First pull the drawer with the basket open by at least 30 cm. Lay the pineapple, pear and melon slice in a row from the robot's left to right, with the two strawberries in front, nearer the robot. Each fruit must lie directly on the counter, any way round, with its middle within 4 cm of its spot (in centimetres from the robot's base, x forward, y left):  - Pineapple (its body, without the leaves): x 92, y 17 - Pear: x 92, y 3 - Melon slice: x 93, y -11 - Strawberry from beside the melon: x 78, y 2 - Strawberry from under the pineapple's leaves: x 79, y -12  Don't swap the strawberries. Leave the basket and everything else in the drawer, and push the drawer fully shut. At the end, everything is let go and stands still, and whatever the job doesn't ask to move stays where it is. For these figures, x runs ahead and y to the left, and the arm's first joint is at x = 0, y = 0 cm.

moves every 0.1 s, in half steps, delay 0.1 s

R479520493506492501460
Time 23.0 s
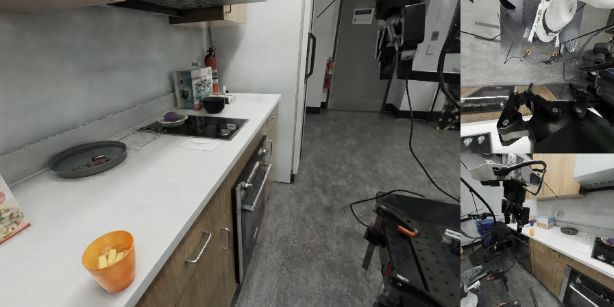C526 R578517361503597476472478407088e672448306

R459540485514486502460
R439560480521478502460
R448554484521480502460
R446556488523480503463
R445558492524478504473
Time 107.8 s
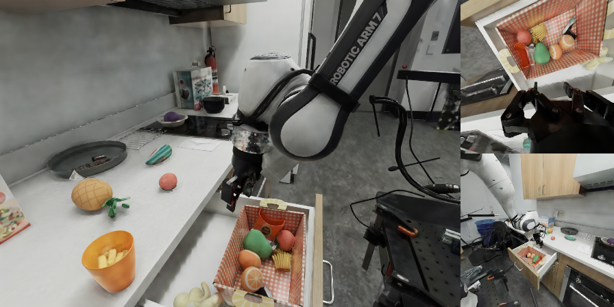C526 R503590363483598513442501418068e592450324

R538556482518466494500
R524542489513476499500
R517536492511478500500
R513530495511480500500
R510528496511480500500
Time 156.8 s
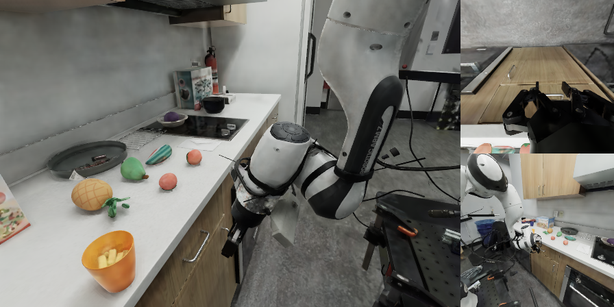C526 R494614353465593513464500407061e573467327

R493504501
R493504501
R493504501
R493504501
R495504502
R497506501
R497506501
R499506502
R500506500
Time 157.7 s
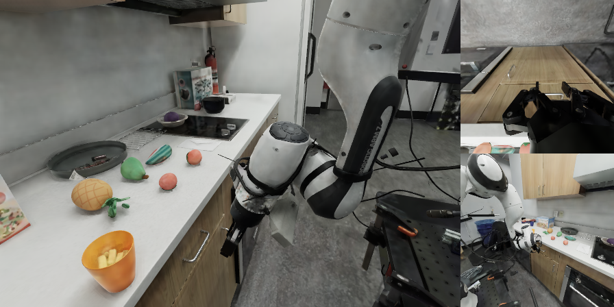C526 R494614354465593513464500407061e573467327

R500504500
hold
hold
hold
hold
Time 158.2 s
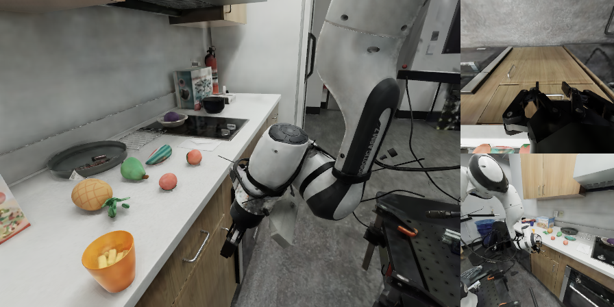C526 R494614354465593513464500407061e572467327

hold
hold
hold
hold
hold
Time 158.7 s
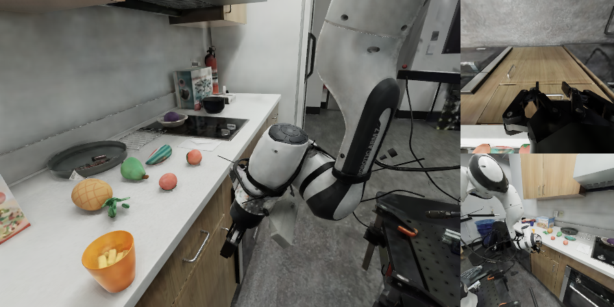C526 R494615354465593513464500407061e572467327

hold
hold
hold
hold
hold
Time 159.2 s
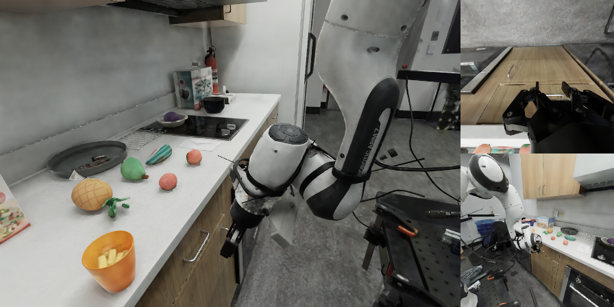C526 R494615354465593513464500407061e572467328

done
